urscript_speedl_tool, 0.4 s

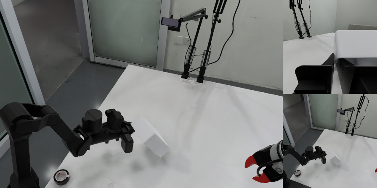R 2 679 600, 89 14 43, 44 -4 -90, 1. Camera 809, 2 65 76, 100 -3 0

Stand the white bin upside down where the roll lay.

speedl(in_tool([-0.012, 0.001, 0.014, -0.02, 0.11, 0.05]), a=5)
rq_move(255)
